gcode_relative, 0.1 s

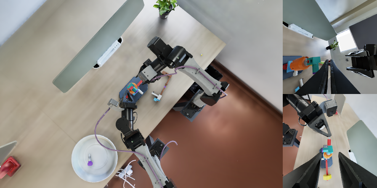R 343 -63 362, 21 80 -56, 97 -11 20, 40. L 354 30 328, 66 -72 -21, -19 -44 88, 4. Camera 240 50 1176, 7 -7 -100, -75 -66 0

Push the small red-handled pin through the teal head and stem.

T1 G91 G1 X0.0 Y0.0 Z0.0 A0.0 B0.0 C0.0 S39.9
T2 G91 G1 X-0.8 Y-2.6 Z0.4 A-0.2 B0.1 C0.0 S0.0
